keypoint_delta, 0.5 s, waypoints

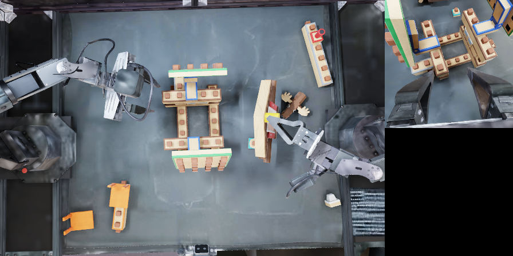R 180 641 61, -80 37 48, 42 91 0, 22. L -103 685 120, 72 68 -17, -21 -1 -98, 57. Camera 856, -1 100 7, 100 1 0

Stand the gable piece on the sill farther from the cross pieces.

R492558526486439479453403479 L500500500499500496501500504
